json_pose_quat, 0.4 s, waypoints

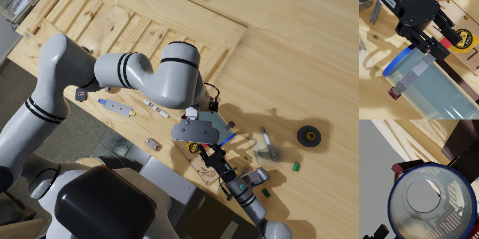R 271 -94 135, 35 94 -1, -63 23 -74, 38. L 363 -36 201, 15 -9 -98, -41 90 -14, 40. Camera 228 -95 763, 11 19 -97, 54 -84 -10
{"right": {"position": [0.271, -0.094, 0.135], "rotation": [0.691, -0.608, 0.368, 0.132], "gripper": 0.038}, "left": {"position": [0.363, -0.036, 0.201], "rotation": [0.064, -0.214, 0.973, -0.059], "gripper": 0.040}}

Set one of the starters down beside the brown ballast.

{"right": {"position": [0.265, -0.117, 0.137], "rotation": [0.692, -0.606, 0.369, 0.131], "gripper": 0.039}}
